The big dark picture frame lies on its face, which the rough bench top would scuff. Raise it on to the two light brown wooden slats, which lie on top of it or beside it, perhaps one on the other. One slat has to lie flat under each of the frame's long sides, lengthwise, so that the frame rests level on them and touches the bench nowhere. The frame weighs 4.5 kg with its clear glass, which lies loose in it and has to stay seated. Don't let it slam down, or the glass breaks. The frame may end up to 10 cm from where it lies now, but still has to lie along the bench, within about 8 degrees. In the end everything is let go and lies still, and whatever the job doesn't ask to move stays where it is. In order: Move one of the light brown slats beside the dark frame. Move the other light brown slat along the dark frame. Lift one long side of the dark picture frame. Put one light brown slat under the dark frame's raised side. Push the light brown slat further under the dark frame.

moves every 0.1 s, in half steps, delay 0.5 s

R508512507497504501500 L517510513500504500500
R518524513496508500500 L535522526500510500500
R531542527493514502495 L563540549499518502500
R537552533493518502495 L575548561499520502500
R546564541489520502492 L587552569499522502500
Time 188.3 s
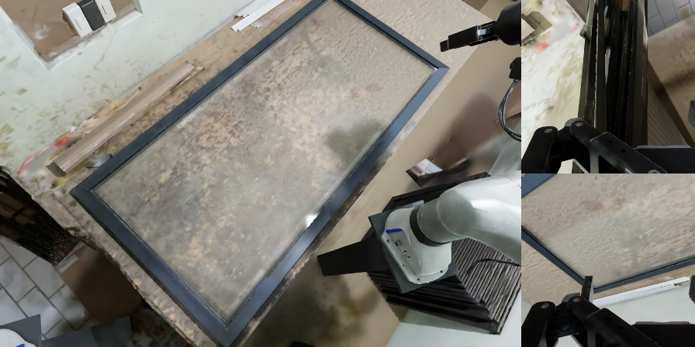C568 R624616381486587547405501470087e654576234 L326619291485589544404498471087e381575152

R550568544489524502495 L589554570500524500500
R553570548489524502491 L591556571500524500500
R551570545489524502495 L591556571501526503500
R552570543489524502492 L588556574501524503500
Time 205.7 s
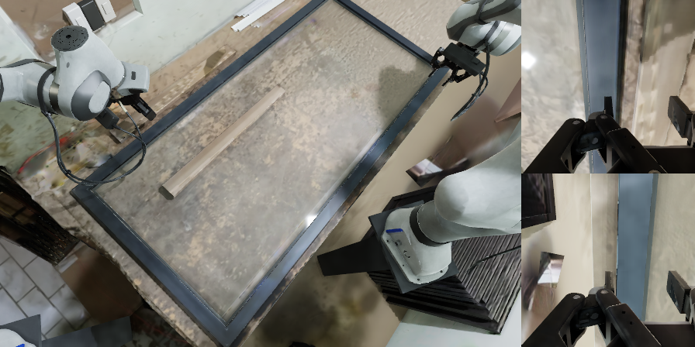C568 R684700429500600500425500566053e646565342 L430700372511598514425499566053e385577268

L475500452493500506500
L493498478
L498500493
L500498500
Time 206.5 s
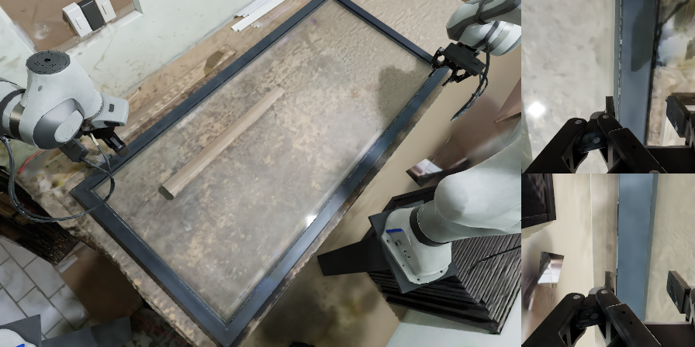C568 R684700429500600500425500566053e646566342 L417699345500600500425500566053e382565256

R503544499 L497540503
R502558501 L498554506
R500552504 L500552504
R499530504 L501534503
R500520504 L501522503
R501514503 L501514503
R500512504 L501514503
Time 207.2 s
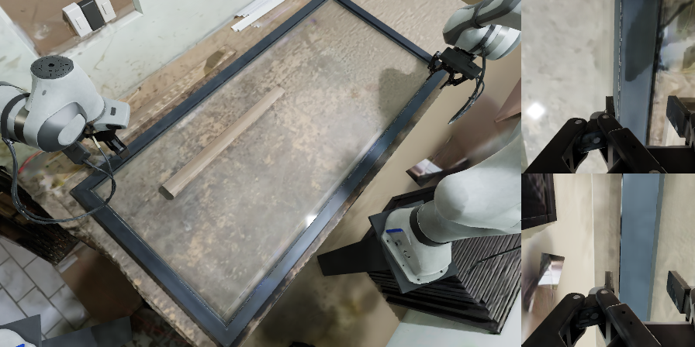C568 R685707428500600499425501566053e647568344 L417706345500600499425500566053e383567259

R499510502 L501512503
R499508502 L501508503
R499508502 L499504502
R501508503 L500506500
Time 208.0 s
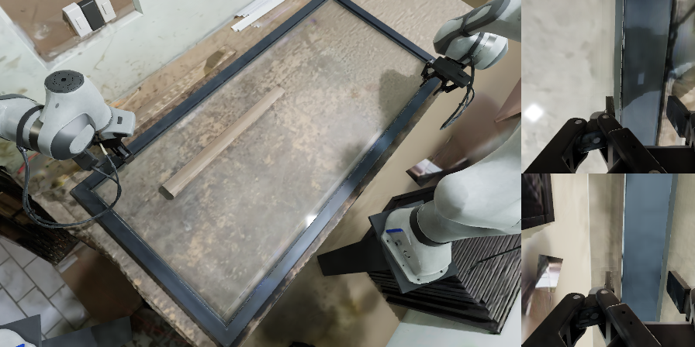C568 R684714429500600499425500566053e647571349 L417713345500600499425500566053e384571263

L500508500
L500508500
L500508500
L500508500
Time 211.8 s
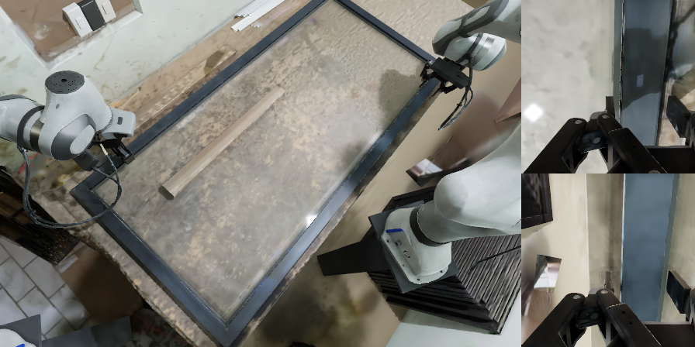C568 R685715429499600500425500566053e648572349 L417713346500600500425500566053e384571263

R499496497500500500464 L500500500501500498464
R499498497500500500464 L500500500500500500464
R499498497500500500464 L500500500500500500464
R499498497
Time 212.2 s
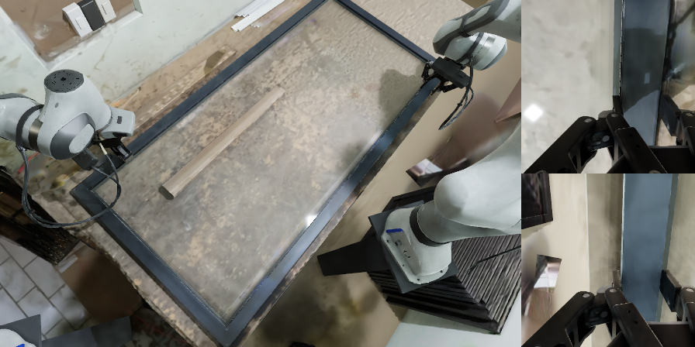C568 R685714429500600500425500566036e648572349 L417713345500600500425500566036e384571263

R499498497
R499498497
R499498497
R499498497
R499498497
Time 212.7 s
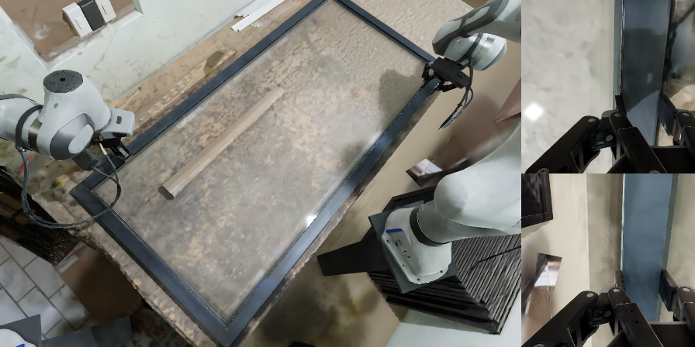C568 R685714429500600500425500566036e647572349 L417713345500600500425500566036e384571263

R499498497
R499498497
R499498497
R499498497
R499498497
R499498497
R499498497 L500496500
R499496497 L500494500
R499496497501500503490 L500486500501500503490
R499496497 L500478500503500503490
R499496497502500505490 L500470500
R499496502504500506490 L501464503505500504490
R499496504 L499462508
R500492504 L501464509
R500486504 L501466509
R500480504 L501462509
R500474504 L501458509
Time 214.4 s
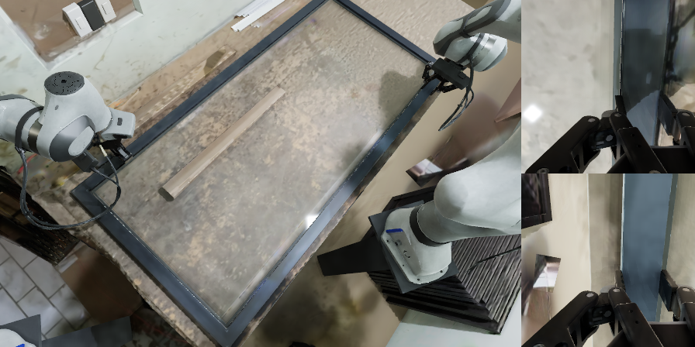C568 R684714428498600501425498566036e648571348 L417712344498600501425498566036e385570262

R502476507 L503464510
R503480508 L505472510
R503488508 L505478508
R503488508 L505478508
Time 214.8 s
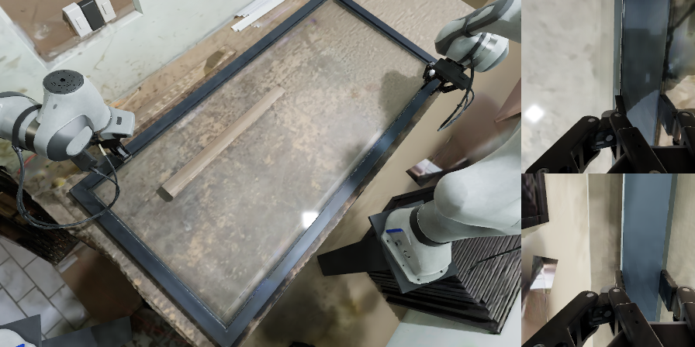C568 R684714428497600501425497566036e649571348 L416710344497600501425497566036e384569260

R503488510 L505480508
R501488509 L504490506
R502490507 L503494503
R501494503 L503496503
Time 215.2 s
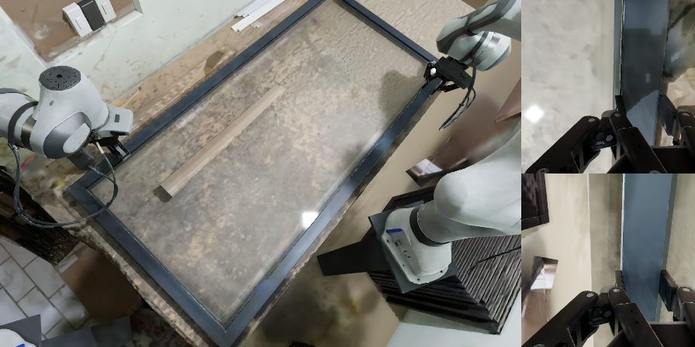C568 R684713428497600501425497566036e648570347 L416707344497600501425497566036e384568259

L502496501
hold
hold
hold
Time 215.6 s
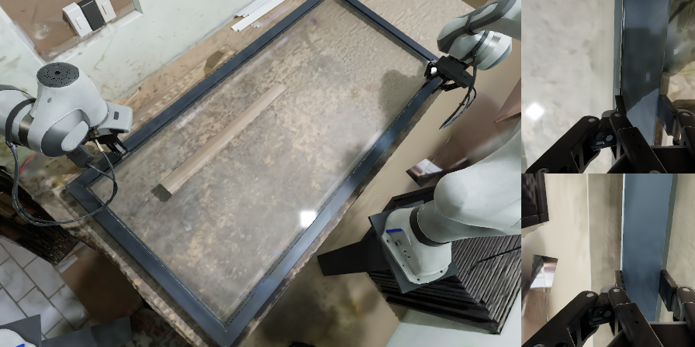C568 R684711429498600502425497566036e648570347 L416705345497600502425497566036e384567258

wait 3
R488500510 L489500511
R475500521 L477500521
R468500528 L468500528
R468502528 L470502529
R476502525 L476502525
R476502523 L477502526
R476502525 L476502525
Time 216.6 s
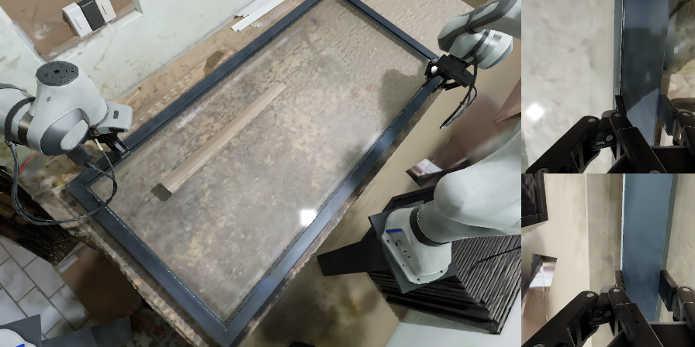C568 R683711430497600502425496566036e648570347 L415705347497600502425496566036e383567259

R477502521 L476502523
R483502517 L485502518
R489504511 L491504512
R492508510 L492508510
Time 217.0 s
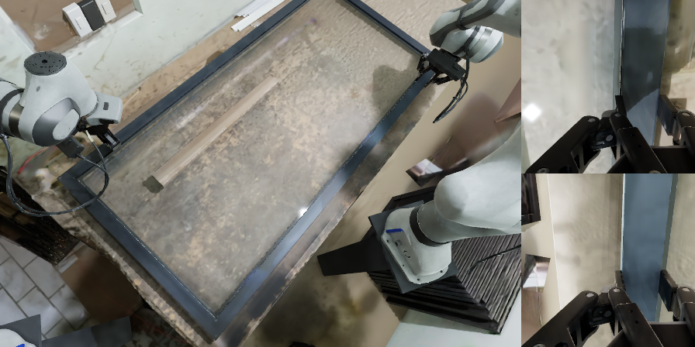C568 R676711436497600502425496566036e646571349 L409705352497600502425496566036e381568261

R493510508 L493508508
R496510505 L495510507
R499510504 L499510504
R501512503 L501512503
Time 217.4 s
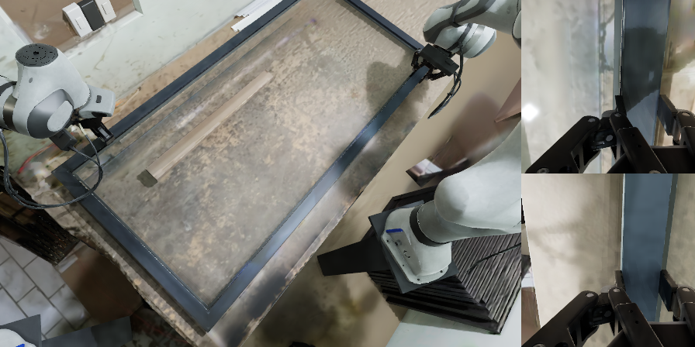C568 R672711439497600502425496566036e644573350 L404705356497600502425496566036e380570263

R501514503 L501514503
R501510503 L501510503
R501504503 L501504503
hold
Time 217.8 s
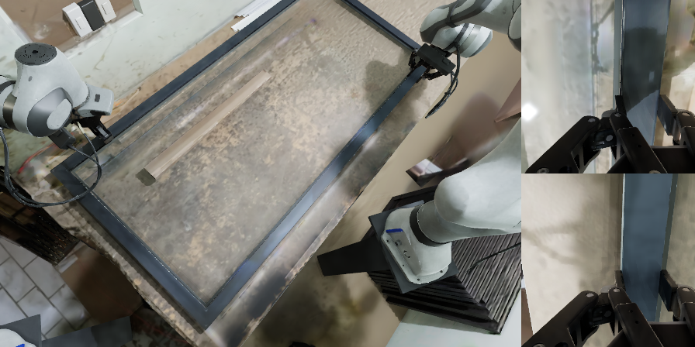C568 R671712440497600502425496566036e644574352 L403706357497600502425496566036e380571264

hold
hold
hold
hold
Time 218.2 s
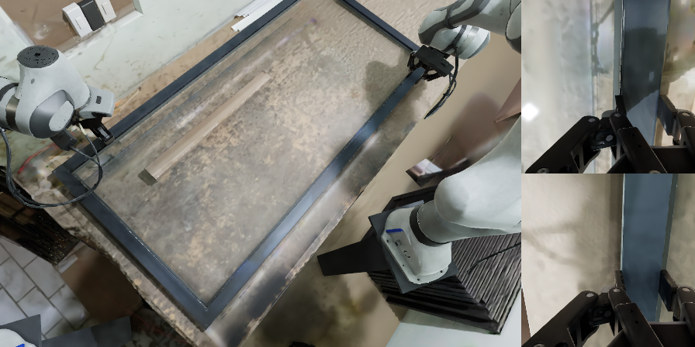C568 R671714440497600502425497566036e644575352 L403708357497600502425497566036e380571265

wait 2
R500498500500500500517 L500500500500500500516
R498498499500500500517 L500496500500500500516
R498498499500500500517 L500498500500500500516
R500512489496500500510 L494510487496498500510
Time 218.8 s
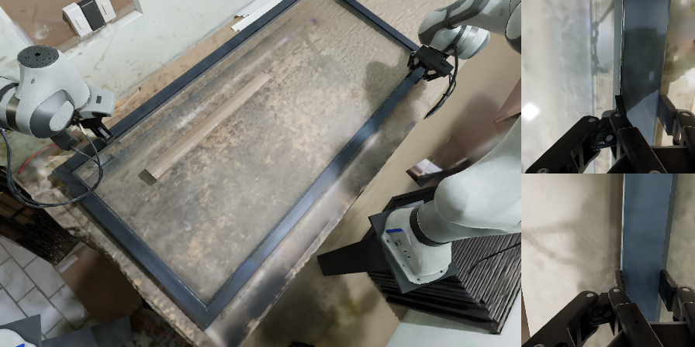C568 R671714440497600502425496566036e644575352 L403708357497600502425497566036e380571265

R503504486 L489510483
R502476488 L490490488
R465448480 L502464477
R428448464 L516460463
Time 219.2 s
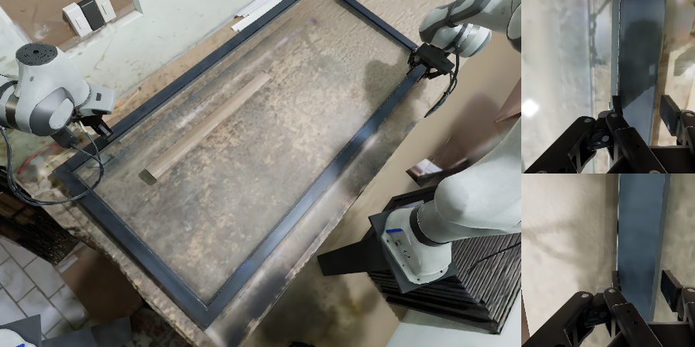C568 R671710442497600504425495566051e644574351 L405704359498600504425496566051e380571264

R392482453 L543484442
R386502451 L559508428
R386512451501500498505 L568524423
R385506452501500498505 L565522429
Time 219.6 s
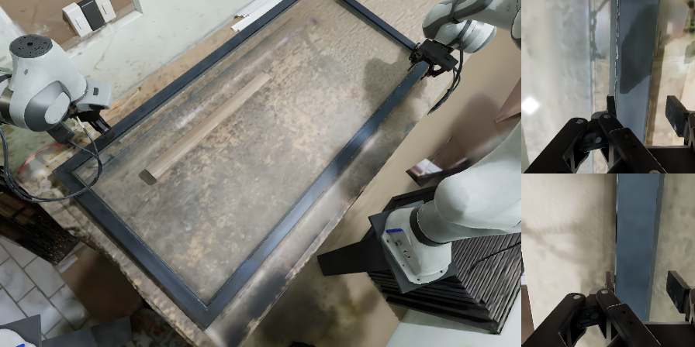C568 R669704441496600503425496566052e642570348 L405699359499600504425497566052e380568261

R386504451499502497505 L562518427
R384504450 L564520428
R385506452 L564520428
R385506452 L563520430
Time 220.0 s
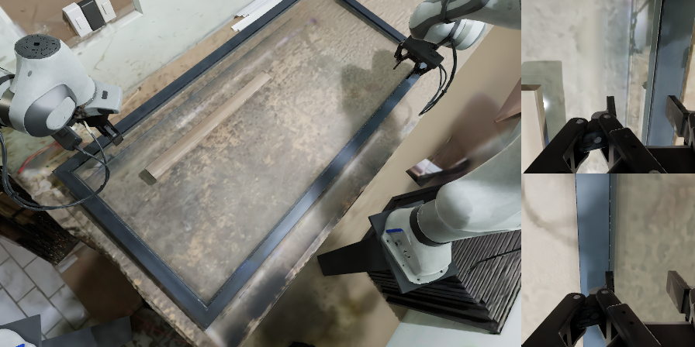C568 R645700433497600502425496566053e635563339 L419694348499600503425497566052e382564254

R387506453 L563520430
R385504454 L564520428
R387504455500500500506 L563520430
R387504455500500500506 L563520430
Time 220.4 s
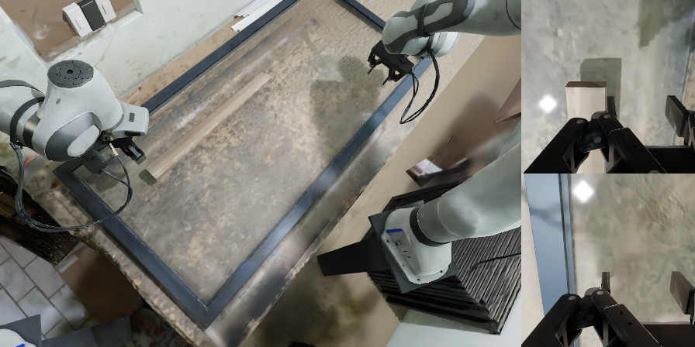C568 R619699424497600502425496566058e629559332 L435694335499600503425497566052e386562249

R387506453498500499505 L562520432
R387506455 L562522432
R386506457 L561522433
R388508458 L563522436
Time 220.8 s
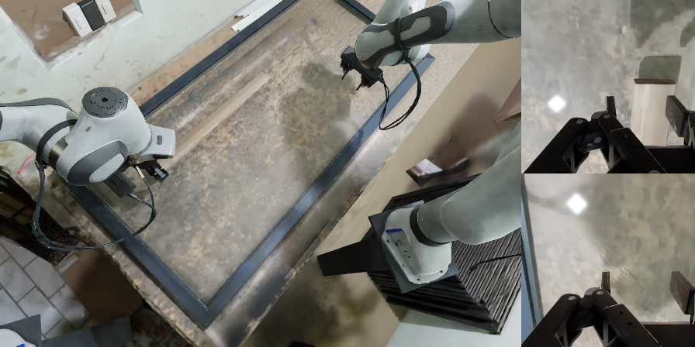C568 R594698415497600503425496566060e623558328 L451695322499600503425498566052e390561246

R386508457 L563520434
R386506457 L563520434
R387506459499502497505 L561522435
R387508459499502497505 L560522437
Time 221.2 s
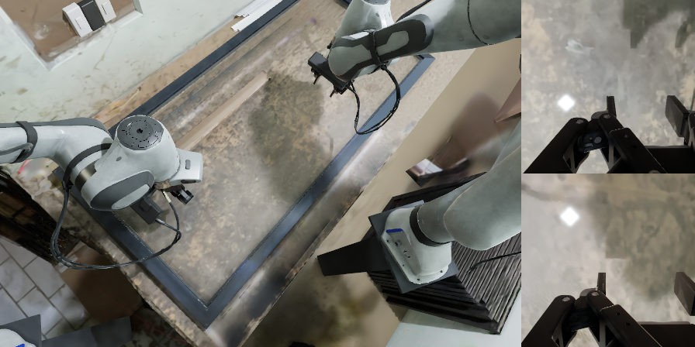C568 R569697406496600502425496566065e616559326 L467695308500600503425498566052e395561243

R385508459 L562522438
R385508459 L565520437
R387508459 L563520436
R387508459 L562522438
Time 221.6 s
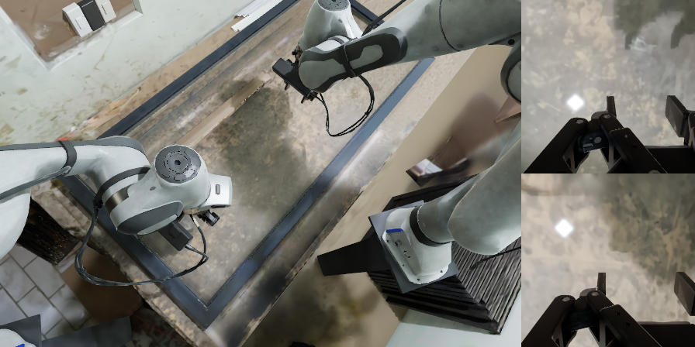C568 R543696397496600503425496566067e608561325 L483695295500600503425498566052e401563241

R384510461 L561522440
R384508461 L561522442
R394510464 L551522451
R403510468 L539522459
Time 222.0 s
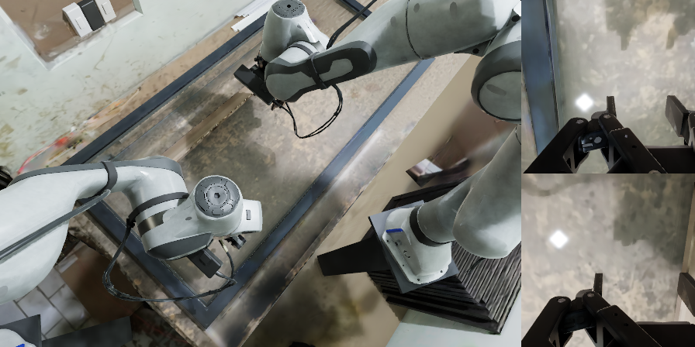C568 R518695389496600503425496566070e598567325 L499695282500600502425498566052e408567239

R431510478 L523522472
R454512485 L514522480
R485512494 L499520491
R499514497 L490520498
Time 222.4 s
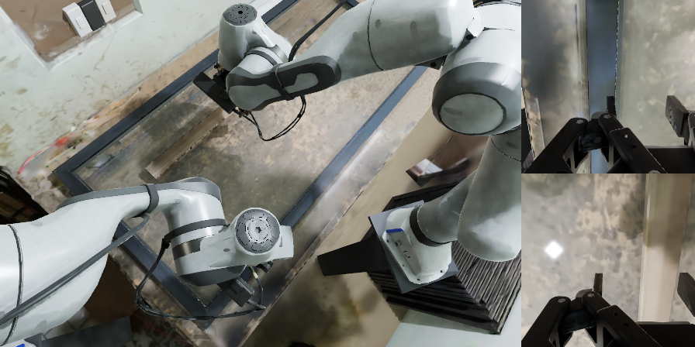C568 R493694380496600502425496566070e588574325 L514696270500600502425498566052e415571238

R505514498 L485520501
R505514498 L485520499
R505514498 L485520499
R503510499 L492516499
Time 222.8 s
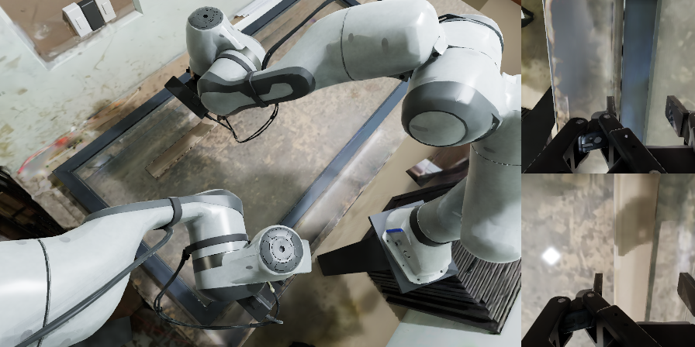C568 R482694377497600502425496566070e581580324 L520696265499600502425498566052e418574237

L496508500
L496504499
hold
hold
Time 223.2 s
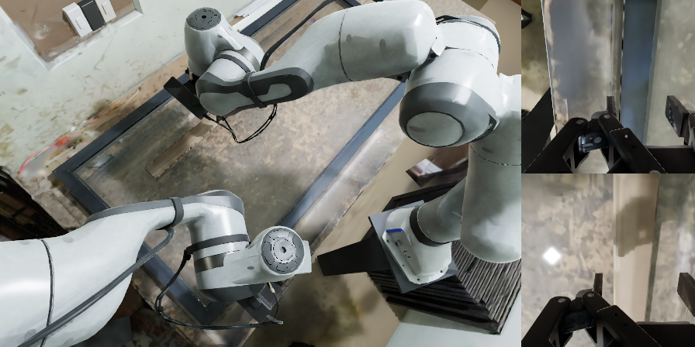C568 R483695376498600502425497566070e581581324 L519698265498600502425497566052e419575237

hold
hold
hold
R500520504 L497522501
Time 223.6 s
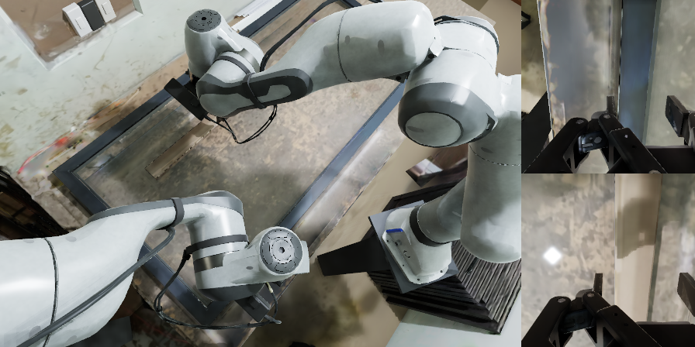C568 R483696376498600502425497566070e580582325 L518699265498600502425497566052e419576238

R501542509 L494546504
R499554508 L497560503
R499546504 L500554504
R498526499 L502532501
R498518499 L501522503
R499512502 L501514503
R499510502 L503512503
R499506502 L504510501
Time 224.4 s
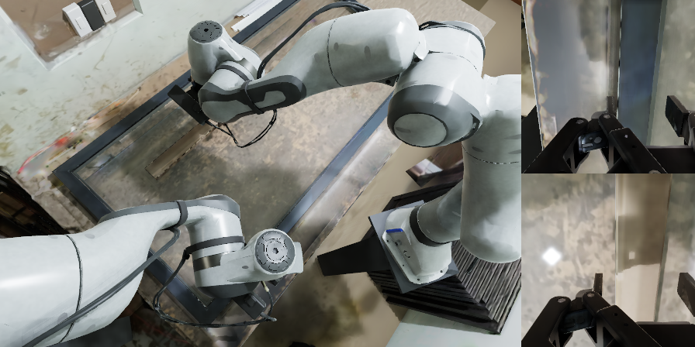C568 R483705377498600502425497566070e579585326 L517709266498600502425497566052e421579239

R497506501 L502508501
R497506501 L501506503
R499506502 L501506503
R500506500 L501508503
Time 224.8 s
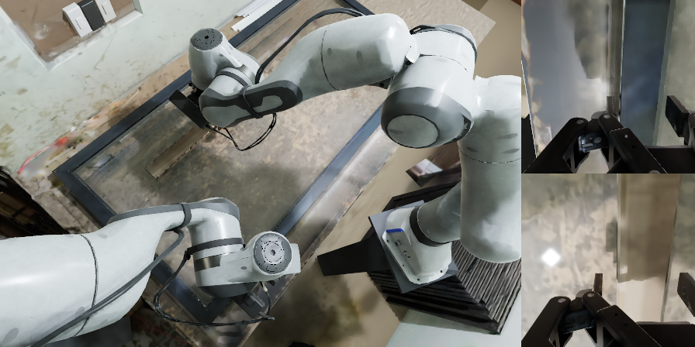C568 R483708377498600502425497566070e577587327 L517712266498600502425497566052e423581240

R500506500 L502508501
L501506503
L501506503
L501506503
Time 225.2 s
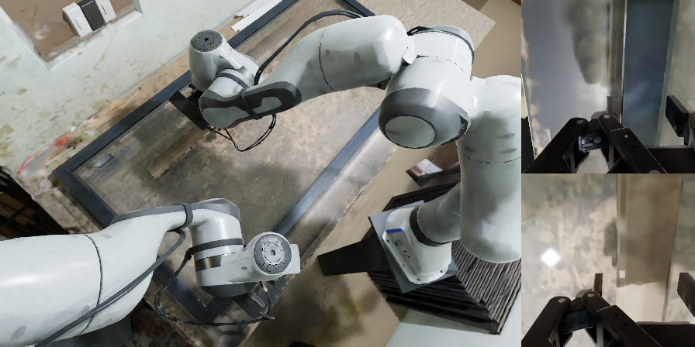C568 R483709377498600502425497566070e577588327 L518714266498600502425497566052e423582240

L501506503
L500506500
L500506500
L500506500
